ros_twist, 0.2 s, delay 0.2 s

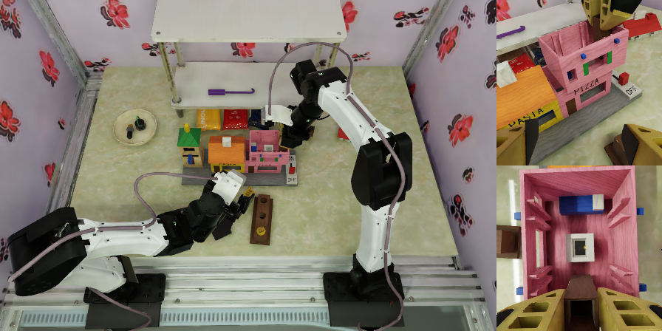R 367 -108 151, -3 40 -92, 100 -2 -4, 20. L 234 17 149, 81 -48 -34, -54 -84 -10, 60. Camera -166 -4 952, 49 -1 -87, -1 -100 0

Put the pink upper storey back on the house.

right_twist: {linear: {x: 0.000, y: 0.002, z: 0.001}, angular: {x: -0.01, y: -0.02, z: -0.01}}
right_gripper: {position: 0.000}
left_twist: {linear: {x: 0.000, y: 0.000, z: 0.000}, angular: {x: 0.00, y: 0.00, z: 0.00}}
left_gripper: {position: 0.060}
